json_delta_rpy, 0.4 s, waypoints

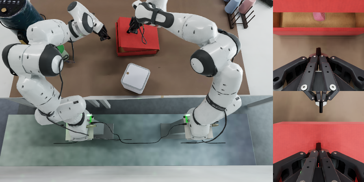R 548 62 118, -7 55 -83, 100 8 -3, 0. L 543 208 56, 2 -42 -91, -100 -6 1, 1. Camera -156 16 1131, 27 0 -96, -1 -100 0

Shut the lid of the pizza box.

{"right": {"position": {"x": 2.5, "y": 8.1, "z": -11.4}, "rotation": {"roll": -1.2, "pitch": -1.5, "yaw": -1.0}}, "left": {"position": {"x": 0.0, "y": 0.0, "z": 0.2}}}
